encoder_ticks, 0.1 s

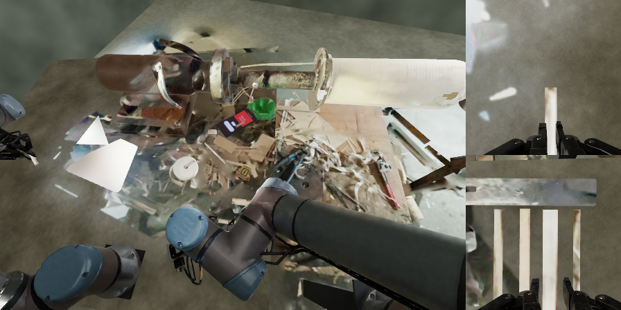R joints 152 -75 118 -132 -90 -27, 117 101 352, 0 0 -100, -100 1 0, 31. L joints 134 -62 99 -126 -90 -9, 343 924 346, 0 0 -100, -81 58 0, 13. Camera 69 -20 1053, 45 13 -88, 14 -99 -8
3773,1198,3389,542,1023,1743,31,3574,1346,3173,609,1028,1941,13

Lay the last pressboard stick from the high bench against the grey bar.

3770,1173,3381,575,1023,1740,31,3562,1312,3201,615,1028,1921,0
